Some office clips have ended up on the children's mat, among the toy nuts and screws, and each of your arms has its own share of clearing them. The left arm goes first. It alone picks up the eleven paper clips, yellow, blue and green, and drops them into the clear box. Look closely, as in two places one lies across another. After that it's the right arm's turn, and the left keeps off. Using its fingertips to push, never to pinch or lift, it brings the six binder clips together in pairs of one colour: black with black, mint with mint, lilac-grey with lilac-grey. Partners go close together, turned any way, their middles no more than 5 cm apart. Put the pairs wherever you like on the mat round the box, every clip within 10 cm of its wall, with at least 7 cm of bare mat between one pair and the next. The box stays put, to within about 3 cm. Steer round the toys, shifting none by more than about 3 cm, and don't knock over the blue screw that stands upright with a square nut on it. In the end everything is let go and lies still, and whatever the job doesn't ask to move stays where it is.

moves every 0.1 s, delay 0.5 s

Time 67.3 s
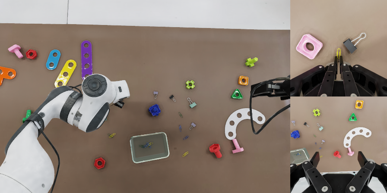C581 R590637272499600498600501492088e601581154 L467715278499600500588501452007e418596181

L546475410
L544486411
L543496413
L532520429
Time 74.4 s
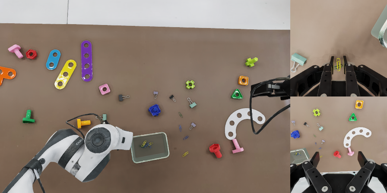C581 R590637272499600498600501492088e601581154 L469720241499600500555501416022e414586162

hold
hold
L499500499500500500485
L499500499500500500485
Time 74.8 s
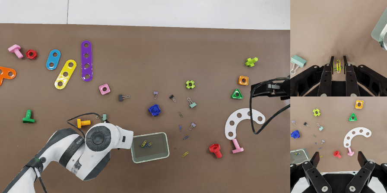C581 R590637272499600498600501492088e601581154 L470720241500600500555500416022e414586162

L499500499500500500487
hold
hold
hold
hold
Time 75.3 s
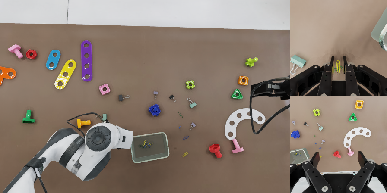C581 R590637272499600498600501492088e601581154 L470720241500600500555500416008e414586162

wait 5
L499500499500500500492
L499500499500500500492
L499500499500500500493
hold
hold
hold
hold
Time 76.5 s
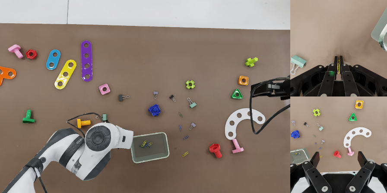C581 R590637272499600498600501492088e601581154 L470720241500600499555500416007e414586162

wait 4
L500488499
L500476498
L509456495
L518436492
L538427485
L553426480
L567446474
L575466472
L568499476
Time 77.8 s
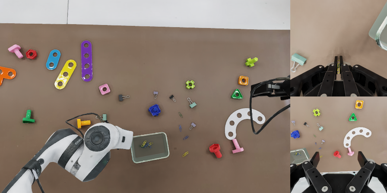C581 R590637272499600498600501492088e601581154 L470715240500600498555499417007e413585159

L558525482500497501493
L539541494499497502493
L526547506500497502493
L516534513501498502493
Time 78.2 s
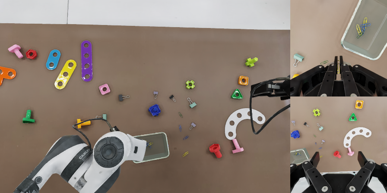C581 R590637272499600498600501492088e601581154 L487698232501600500553499415007e413583152

L511517515503498502493
L509502515504499502493
L508494515505499502493
L508492515505499502493
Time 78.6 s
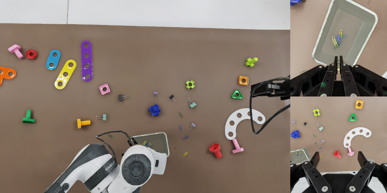C581 R590637272499600498600501492088e601581154 L499708223502600497554496416007e418585156

L507493514504498502493
L506495511503498502493
L504498506
L502502502
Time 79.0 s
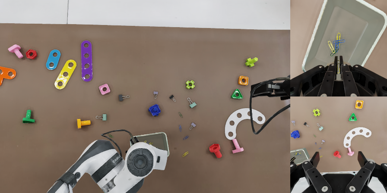C581 R590637272499600498600501492088e601581154 L500712223502600496554496416007e420587160

L501503500
L500503499
hold
hold
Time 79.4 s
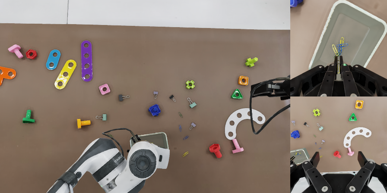C581 R590637272499600498600501492088e601581154 L502710227501600500555500417007e420587160

L499498500
L499498500
L499498500
L498499499
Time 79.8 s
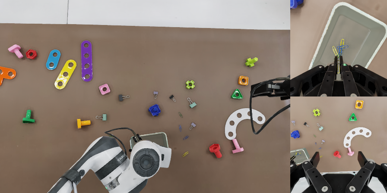C581 R590637272499600498600501492088e601581154 L502711227500600499555500417007e421587161

L498499499
L498499499
L498499499
L498499499
L498499499
L498499499
L498499499
L498499499
L498499499500501500515
L498499499500501500515
L498499499500501500515
L498499500500501500505
L498499500
hold
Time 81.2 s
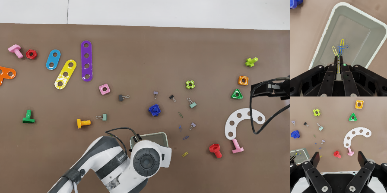C581 R590637272499600498600501492088e601581154 L502711227500600499555500417007e421587161

hold
hold
hold
hold
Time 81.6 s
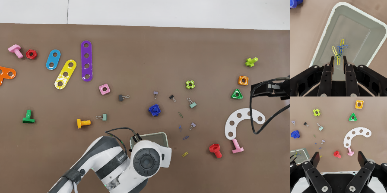C581 R590637272499600498600501492088e601581154 L502710227500600499555500417022e421587161

hold
L499489500500502500500
L498478501500505499500
L485464505500518499500
L473454509500531499500
L459463512499542499500
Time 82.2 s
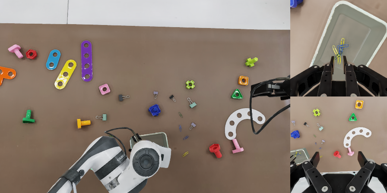C581 R590637272499600498600501492088e601581154 L502710227499600499554500416022e421587161

L451477512498547498500
L447498510498550498500
L447514509497551497500
L447527510497551497500
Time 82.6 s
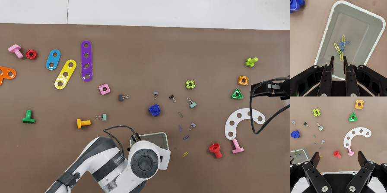C581 R590637272499600498600501492088e601581154 L496702230498600501535502406022e417585156

L448535513498550496500
L459542512498537496500
L469545509499524496500
L487541505499512496500
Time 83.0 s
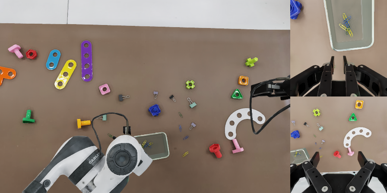C581 R590637272499600498600501492088e601581154 L481698234496600501488501401022e412583152

L500538504499505496500
L508528505499501497500
L510519507499500497500
L510511508
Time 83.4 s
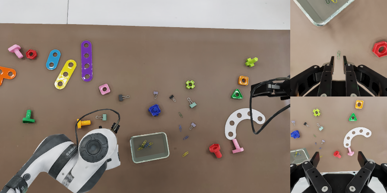C581 R590637272499600498600501492088e601581154 L463710237497600500445499416022e410583152

L509507508
L509506508
L509506508
L509507507
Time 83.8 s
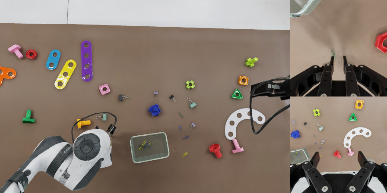C581 R590637272499600498600501492088e601581154 L462717236498600500442498418022e410583154

L508508506
L507507504
L507505503
L506504502
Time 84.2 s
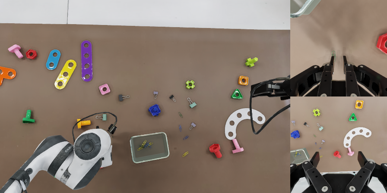C581 R590637272499600498600501492088e601581154 L462717237498600500442499419022e411584156

L506503502
L505502501
L505501501
L505500501
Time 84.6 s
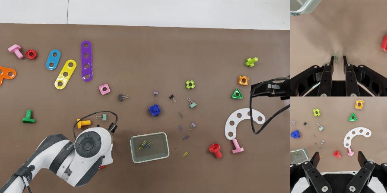C581 R590637272499600498600501492088e601581154 L463719238499600500442499418022e411584157

L505500501
L505500501
L505500501
L504500501
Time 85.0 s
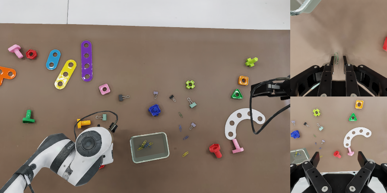C581 R590637272499600498600501492088e601581154 L463720238499600500442500418022e412584158

L502500501
hold
hold
hold
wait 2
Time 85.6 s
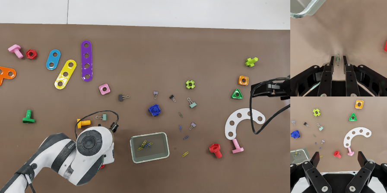C581 R590637272499600498600501492088e601581154 L464720238500600500443500418022e412585159

L499500499500500500486
L499500499500500500486
L499500499500500500487
hold
hold
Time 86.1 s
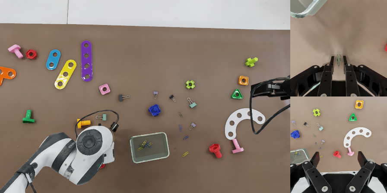C581 R590637272499600498600501492088e601581154 L464720239500600500443500418022e412585159

hold
hold
hold
hold
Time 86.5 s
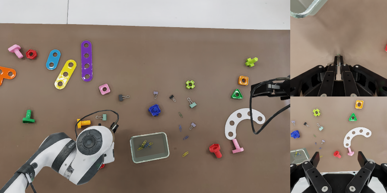C581 R590637272499600498600501492088e601581154 L464720239500600500443500418008e412585159

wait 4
L499500499500500500492
L499500499500500500492
L499500499500500500493
hold
hold
hold
L500486499
L501472498
L514449495
L526428493
L547420487
L562421481
L575444475
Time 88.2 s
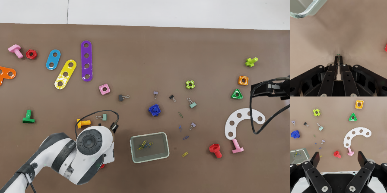C581 R590637272499600498600501492088e601581154 L464720238500600499443499418006e412584157

L583467473501497501494
L574506478501497501494
L562537485500497502494
L540555497500497502494
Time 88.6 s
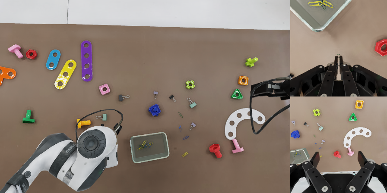C581 R590637272499600498600501492088e601581154 L477699235501600499441500419006e411583151

L525560507501498502494
L513542513502498502494
L508521513503498502494
L506503512504498502494
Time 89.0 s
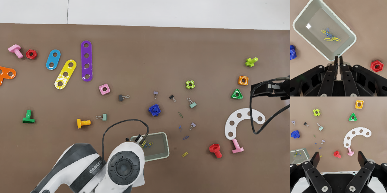C581 R590637272499600498600501492088e601581154 L496695225502600499441500419006e414583151

L505493513505498502494
L504492512506498502494
L502493511505499502494
L502495507504499502494
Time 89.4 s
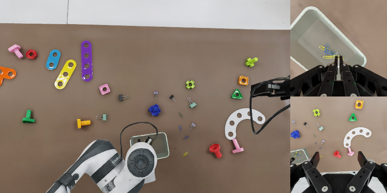C581 R590637272499600498600501492088e601581154 L501712224501600495442497419006e420586159

L501497504
hold
hold
hold
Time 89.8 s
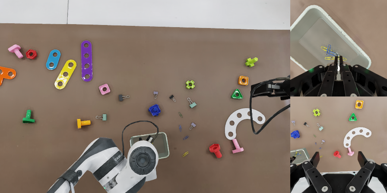C581 R590637272499600498600501492088e601581154 L502711226501600498442499418006e421587161

hold
hold
hold
hold
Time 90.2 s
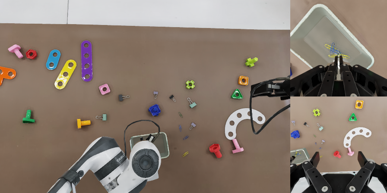C581 R590637272499600498600501492088e601581154 L502710227500600500443500418006e421587161

hold
hold
L500501500500500500516
L500501500500500500516
L500501500500500500516
L500501500500500500505
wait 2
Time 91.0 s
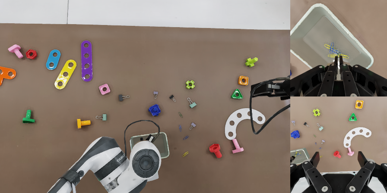C581 R590637272499600498600501492088e601581154 L502710227500600500443500418006e421587161

hold
hold
hold
hold
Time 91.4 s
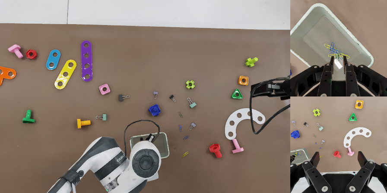C581 R590637272499600498600501492088e601581154 L502710227500600500443500418022e421587161

hold
L509491499500497500500
L516482497500494500500
L536472494500480500500
L553465490500468500500
L566470488500456500500
L572479487500450500500
L573494488499446500500
L572505490498445500500
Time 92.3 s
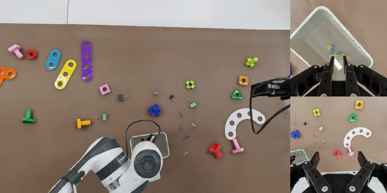C581 R590637272499600498600501492088e601581154 L505707226500600500449500414022e422587161

L573519492498445500500
L575529494498446501500
L561543496499459501500
L547553498499472501500
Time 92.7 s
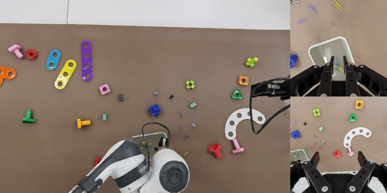C581 R590637272499600498600501492088e601581154 L523698221500600501496501400022e427590163

L528550502500485501500
L516541505501493500500
L509522507502497500500
L506506506
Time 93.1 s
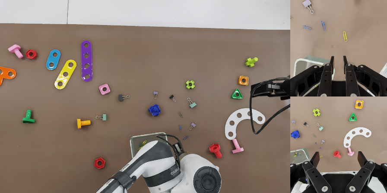C581 R590637272499600498600501492088e601581154 L543704217501600500550499413022e439598168

L505496504
L504495502
L503497501
L503497501
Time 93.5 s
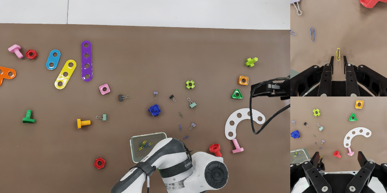C581 R590637272499600498600501492088e601581154 L549720217499600498560499420022e448607173

L502499500
L501501500
L499503501
L499504501
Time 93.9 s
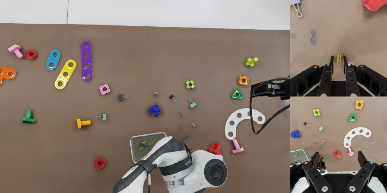C581 R590637272499600498600501492088e601581154 L549720218499600499561500421022e449608173

L499505501
L499506500
L499506500
L499506499
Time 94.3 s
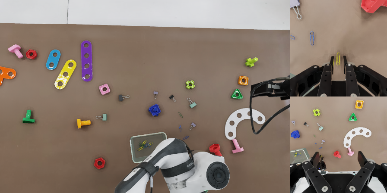C581 R590637272499600498600501492088e601581154 L550719217499600500560501420022e449608172

L499506499
L499505499
L499505499
L499503499
L498502499
L498502499
